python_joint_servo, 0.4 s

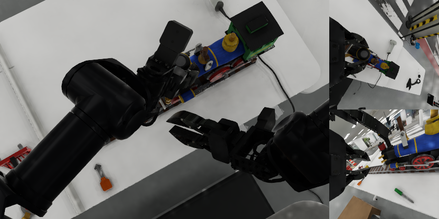R joints -63 -51 123 -126 159 -36 43, 347 -72 147, 69 47 -55, -68 15 -72, 29. L joints -69 14 -86 -86 77 49 17, 458 -157 202, 28 -51 -81, -88 -48 0, 49. Camera 216 34 1101, 18 -11 -98, -52 -86 0
right.servo_j([-1.098, -0.884, 2.150, -2.208, 2.771, -0.625, 0.749])
right.gripper.move(0.029)
left.servo_j([-1.200, 0.249, -1.495, -1.502, 1.349, 0.863, 0.288])
left.gripper.move(0.049)

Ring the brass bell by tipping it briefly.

right.servo_j([-1.100, -0.882, 2.152, -2.207, 2.769, -0.624, 0.751])
right.gripper.move(0.030)
left.servo_j([-1.199, 0.249, -1.495, -1.501, 1.350, 0.863, 0.289])
left.gripper.move(0.061)
